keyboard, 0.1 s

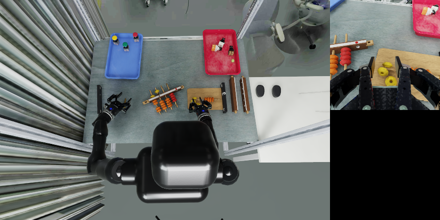R 182 1128 414, -14 51 85, 98 -2 18, 42. L -264 1129 441, 50 33 81, -84 -7 54, 70. Camera 1247, -1 96 30, 100 2 0

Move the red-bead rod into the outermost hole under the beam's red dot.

R> a7 f2 s3 k3 q1 x17 L> d9 f5 k2 e3 j2 x8
